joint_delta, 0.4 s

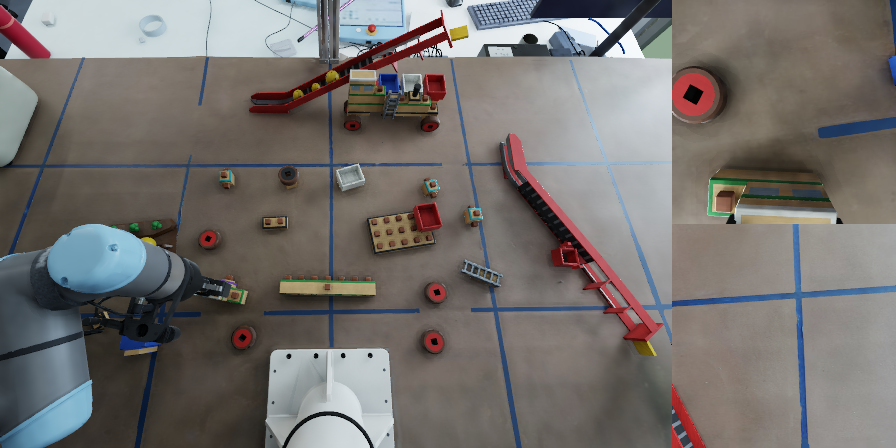R joints 91 -98 97 -89 139 2, 435 -814 213, 0 10 -100, -4 -99 -10, 88. L joints -19 -98 -119 -97 -103 -246, 253 263 76, -2 0 -100, 20 98 0, 63. Camera 184 -5 699, 32 -2 -95, -3 -100 1

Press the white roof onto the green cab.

L500500500500500500520
